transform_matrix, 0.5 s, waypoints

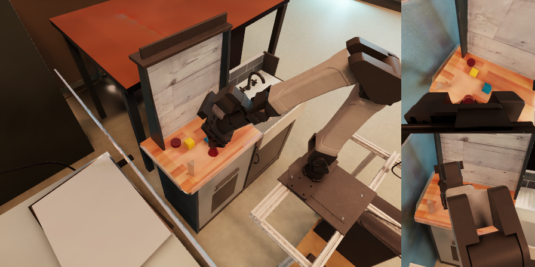R 290 163 93, 59 31 -75, 47 -88 0, 27. Camera -52 532 735, 48 -43 -76, -67 -74 0
matrix: 0.661 0.470 0.586 0.290 0.350 -0.883 0.313 0.163 0.664 -0.002 -0.748 0.093; gripper: 0.027

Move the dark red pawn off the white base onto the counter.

matrix: 0.680 0.339 0.651 0.296 0.240 -0.941 0.239 0.186 0.693 -0.006 -0.721 0.061; gripper: 0.000
